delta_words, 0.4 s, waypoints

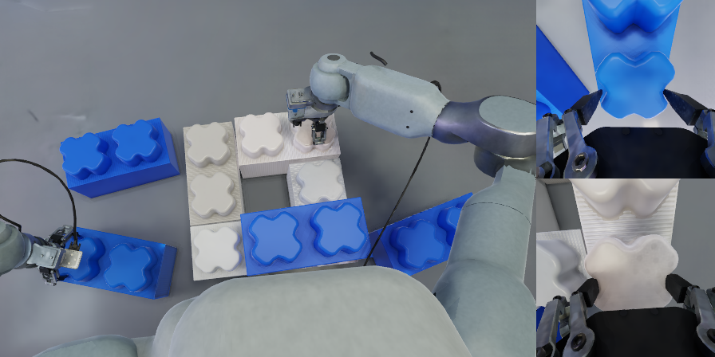R 130 1021 408, -2 100 0, -11 0 99, 91. L -516 1009 46, 0 100 0, -18 0 -98, 101. Camera 1205, 0 97 25, 100 0 0

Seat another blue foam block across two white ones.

R left 4 down 8 near 5 tipaway 0 close 30 L left 1 down 16 near 1 tipaway 0 open 1
